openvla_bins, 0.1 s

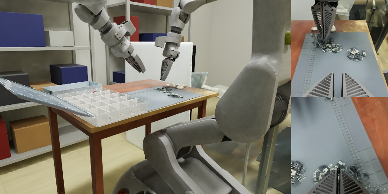R 95 -102 1131, -25 96 10, -40 -20 90, 3. L -19 -124 950, 53 57 63, 66 20 -73, 15. Camera 260, 1 -97 -26

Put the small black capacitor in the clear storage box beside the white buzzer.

125 128 125 126 123 132 0 129 128 131 128 128 128 33
